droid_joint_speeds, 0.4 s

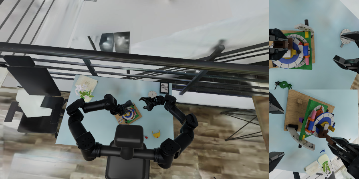R joints -49 -47 77 -81 2 -32 42, 418 -85 189, -3 75 -67, 66 51 55, 85. L joints -59 44 -75 -119 105 68 42, 331 64 214, 20 -30 -93, -84 -55 0, 16. Camera 72 -22 1427, 37 1 -93, 8 -100 2

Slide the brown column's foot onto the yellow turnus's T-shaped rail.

[0.00, 0.00, 0.00, 0.00, 0.00, 0.00, 0.00, 0.19, 0.03, 0.00, -0.01, -0.05, 0.06, -0.05, 0.13, 1.00]
